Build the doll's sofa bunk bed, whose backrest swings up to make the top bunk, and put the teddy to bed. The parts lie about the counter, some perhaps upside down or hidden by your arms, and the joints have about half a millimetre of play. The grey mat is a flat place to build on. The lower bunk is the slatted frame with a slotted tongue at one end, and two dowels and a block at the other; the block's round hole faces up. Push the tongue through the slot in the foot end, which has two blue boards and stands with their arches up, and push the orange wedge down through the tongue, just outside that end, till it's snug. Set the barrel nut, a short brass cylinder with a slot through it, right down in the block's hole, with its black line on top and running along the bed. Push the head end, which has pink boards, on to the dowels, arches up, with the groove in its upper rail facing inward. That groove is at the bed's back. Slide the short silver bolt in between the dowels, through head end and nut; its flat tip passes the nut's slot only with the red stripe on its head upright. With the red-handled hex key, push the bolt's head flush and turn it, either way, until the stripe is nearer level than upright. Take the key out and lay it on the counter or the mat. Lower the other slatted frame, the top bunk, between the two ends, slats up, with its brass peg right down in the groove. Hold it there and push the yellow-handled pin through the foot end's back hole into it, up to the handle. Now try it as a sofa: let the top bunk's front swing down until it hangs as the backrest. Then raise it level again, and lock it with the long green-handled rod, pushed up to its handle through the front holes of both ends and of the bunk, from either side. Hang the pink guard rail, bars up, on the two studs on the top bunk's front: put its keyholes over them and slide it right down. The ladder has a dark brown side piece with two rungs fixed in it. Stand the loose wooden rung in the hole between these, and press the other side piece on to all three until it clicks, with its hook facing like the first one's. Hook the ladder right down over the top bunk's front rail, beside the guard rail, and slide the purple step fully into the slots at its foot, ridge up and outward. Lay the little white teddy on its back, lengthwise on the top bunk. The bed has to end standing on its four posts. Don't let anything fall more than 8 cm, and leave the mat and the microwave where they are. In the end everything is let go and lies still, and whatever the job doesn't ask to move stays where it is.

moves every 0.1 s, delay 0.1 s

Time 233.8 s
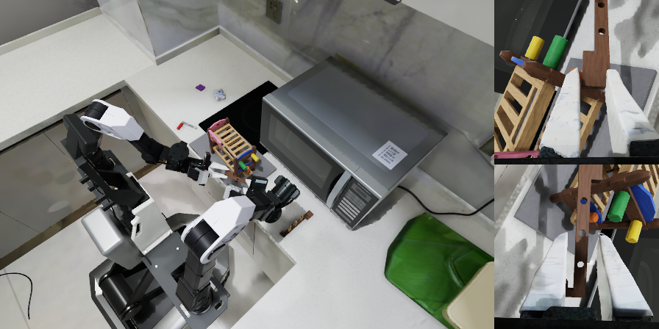C558 R498712362465556575528430566027 L481715373594534497474568432022

R496507505
R497507504
R496507505
R495508506
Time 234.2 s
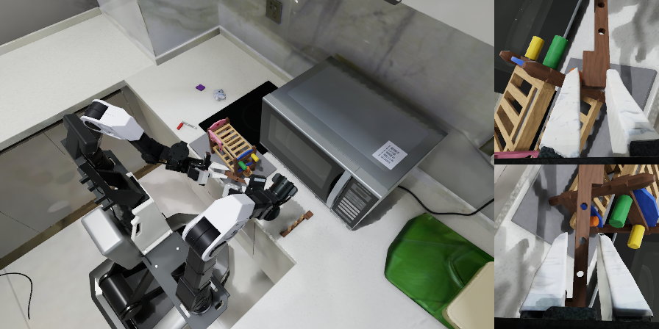C558 R497713364465556575528430566027 L481715373594534497474568432022

R496508506
R497506504
R498505501
R499504500499500501473
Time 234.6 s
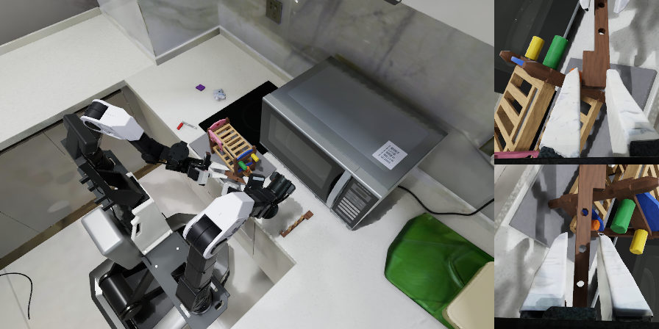C558 R496714366464556575528430566027 L481715373594534497474568432022

R499503500499500501473
R499503501499500500485
R500503501499500500489
R499502501499500500489
